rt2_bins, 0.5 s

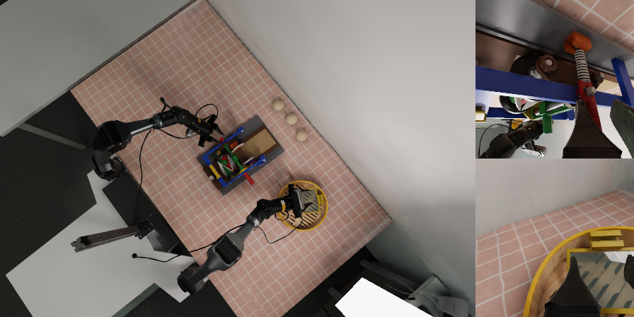R 593 -348 80, 84 -39 -39, -45 -89 -9, 51. L 455 90 114, 34 -59 -73, 89 45 5, 29. Camera 341 -178 1400, 9 11 -99, 78 -63 0

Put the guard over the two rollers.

0 128 121 126 112 131 126 125 128 128 128 128 128 128 180
